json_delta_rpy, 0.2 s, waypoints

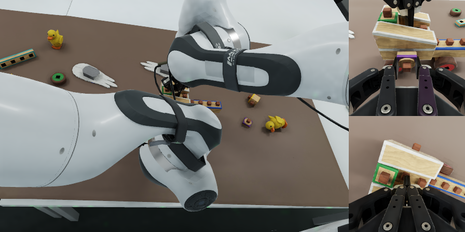R 461 -104 130, 1 0 -100, 41 -91 0, 0. L 395 -103 92, 87 5 -50, 5 -100 -1, 31. Camera 8 11 714, 52 -15 -84, -2 -99 16

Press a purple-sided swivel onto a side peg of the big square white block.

{"right": {"position": {"x": 2.0, "y": -2.0, "z": -30.0}, "rotation": {"roll": -0.6, "pitch": 2.2, "yaw": 0.3}}, "left": {"position": {"x": 10.0, "y": 1.8, "z": 0.0}, "rotation": {"roll": -0.4, "pitch": 0.1, "yaw": -0.1}, "grip": 0.00}}
